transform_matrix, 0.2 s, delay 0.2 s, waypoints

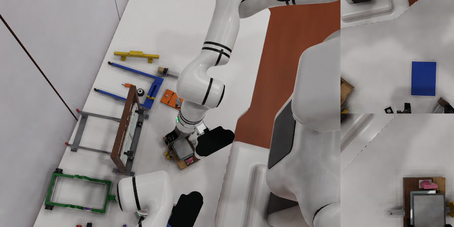R 286 -18 45, 12 3 -99, 69 71 11, 47. L 294 194 66, 0 -1 -100, 16 99 -1, 56. Camera 227 260 949, 11 -36 -93, -96 -29 0
right matrix: -0.710 0.694 0.121 0.286 0.702 0.712 0.029 -0.018 -0.066 0.106 -0.992 0.045; gripper: 0.047
left matrix: -0.986 0.164 -0.005 0.294 0.164 0.986 -0.006 0.194 0.004 -0.007 -1.000 0.066; gripper: 0.056

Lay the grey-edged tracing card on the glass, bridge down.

right matrix: -0.708 0.696 0.123 0.287 0.703 0.711 0.029 -0.017 -0.068 0.107 -0.992 0.041; gripper: 0.003
left matrix: -0.986 0.167 -0.002 0.294 0.167 0.986 -0.001 0.196 0.002 -0.001 -1.000 0.064
